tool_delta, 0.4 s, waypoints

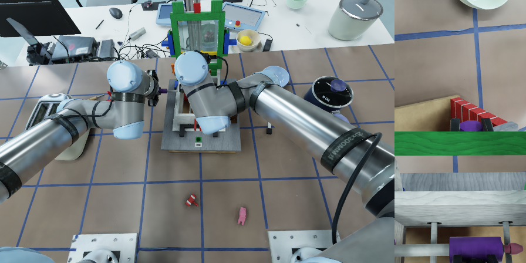R -25 593 440, 2 90 44, 100 -1 -3, 22. L -196 604 460, 1 86 51, 3 -51 86, 20. Camera 795, -5 91 41, 100 6 0

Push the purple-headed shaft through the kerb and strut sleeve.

R500500500500500500499 L489500501500500500480
